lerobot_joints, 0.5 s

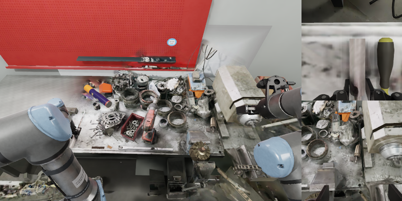R joints -72 -53 -111 -77 81 15, 375 -412 441, 51 -1 -86, 1 -100 1, 87. L joints -57 -104 -124 -44 91 -150, 449 490 21, -5 0 -100, -4 100 0, 28. Camera -52 -24 959, 67 3 -74, 5 -100 1
{"right_j1.pos": -71.9, "right_j2.pos": -52.7, "right_j3.pos": -111.2, "right_j4.pos": -76.8, "right_j5.pos": 80.7, "right_j6.pos": 14.7, "right_grip.pos": 99, "left_j1.pos": -57.0, "left_j2.pos": -104.4, "left_j3.pos": -123.9, "left_j4.pos": -44.3, "left_j5.pos": 91.4, "left_j6.pos": -149.7, "left_grip.pos": 32}

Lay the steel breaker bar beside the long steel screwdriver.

{"right_j1.pos": -71.9, "right_j2.pos": -52.7, "right_j3.pos": -111.2, "right_j4.pos": -76.8, "right_j5.pos": 80.7, "right_j6.pos": 14.7, "right_grip.pos": 99, "left_j1.pos": -57.0, "left_j2.pos": -100.1, "left_j3.pos": -122.0, "left_j4.pos": -50.4, "left_j5.pos": 91.4, "left_j6.pos": -149.7, "left_grip.pos": 32}
